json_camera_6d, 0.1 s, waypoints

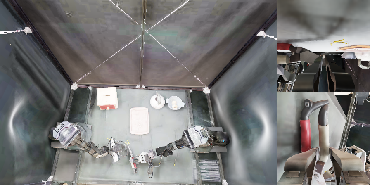R -49 482 1105, -86 42 30, -42 -21 -89, 19. L -95 402 1143, 81 1 58, -28 -86 41, 3. Camera 1247, 2 -44 -90
{"right": {"position": [-0.049, 0.482, 1.105], "rotation": [0.309, 0.884, -0.352, -0.417, -0.207, -0.885], "gripper": 0.019}, "left": {"position": [-0.095, 0.402, 1.143], "rotation": [-0.509, 0.502, 0.699, -0.285, -0.865, 0.414], "gripper": 0.003}}

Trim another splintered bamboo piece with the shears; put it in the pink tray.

{"right": {"position": [-0.048, 0.483, 1.105], "rotation": [0.308, 0.881, -0.359, -0.424, -0.211, -0.881], "gripper": 0.000}, "left": {"position": [-0.098, 0.397, 1.142], "rotation": [-0.514, 0.520, 0.682, -0.291, -0.854, 0.431], "gripper": 0.000}}
